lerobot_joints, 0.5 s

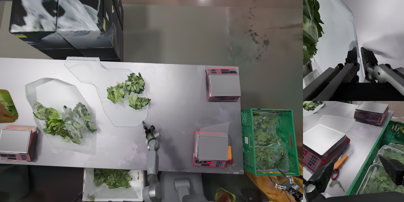R joints -151 36 141 90 56 -29 -77, 300 -575 306, 73 39 -56, 48 -88 3, 88. L joints 131 65 -51 -68 -72 23 -6, 764 405 13, 70 29 -65, -61 -24 -76, 10. Camera 780 316 1458, 13 -1 -99, -9 -100 0
{"right_j1.pos": -151.5, "right_j2.pos": 36.5, "right_j3.pos": 140.6, "right_j4.pos": 90.3, "right_j5.pos": 55.7, "right_j6.pos": -29.3, "right_j7.pos": -77.2, "right_grip.pos": 100, "left_j1.pos": 130.6, "left_j2.pos": 65.4, "left_j3.pos": -51.4, "left_j4.pos": -68.5, "left_j5.pos": -71.9, "left_j6.pos": 22.7, "left_j7.pos": -5.7, "left_grip.pos": 12}

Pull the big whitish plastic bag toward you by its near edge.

{"right_j1.pos": -151.5, "right_j2.pos": 36.5, "right_j3.pos": 140.6, "right_j4.pos": 90.3, "right_j5.pos": 55.7, "right_j6.pos": -29.3, "right_j7.pos": -77.2, "right_grip.pos": 100, "left_j1.pos": 127.3, "left_j2.pos": 68.8, "left_j3.pos": -52.3, "left_j4.pos": -74.6, "left_j5.pos": -73.8, "left_j6.pos": 24.1, "left_j7.pos": -5.6, "left_grip.pos": 0}
